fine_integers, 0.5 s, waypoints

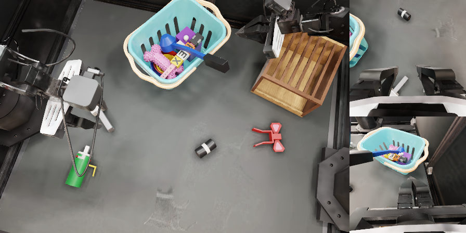R 316 -95 117, 4 84 -55, 100 -3 4, 0. L 2 172 169, 0 -50 -87, -100 0 0, 44. Camera -115 -29 700, 28 8 -96, 24 -97 -1
31569,-9464,11675,-16443,-16270,-9250,0,235,17188,16875,19237,-19302,5111,4351

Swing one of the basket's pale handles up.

31389,-9646,10398,-16691,-16068,-8893,0,216,17192,16873,19240,-19284,5112,4438
